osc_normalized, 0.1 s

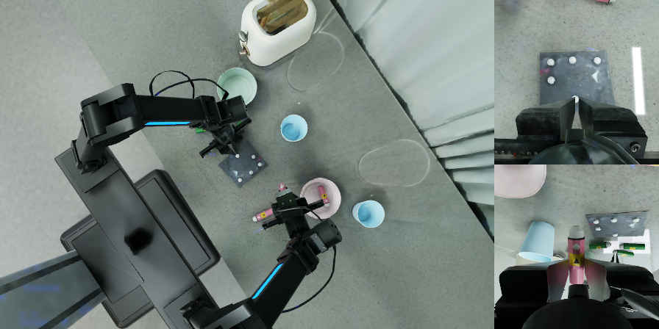R 379 -128 128, 25 74 -63, -97 22 -12, 17. L 334 52 64, -2 -51 -86, -100 -1 3, 4. Camera 304 -56 1131, 4 5 -100, 82 -58 0

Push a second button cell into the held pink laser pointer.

[0.104, -0.096, 0.002, -0.191, 0.074, -0.019, 1.00, 0.004, 0.011, -0.025, -0.002, -0.003, -0.003, 0.91]
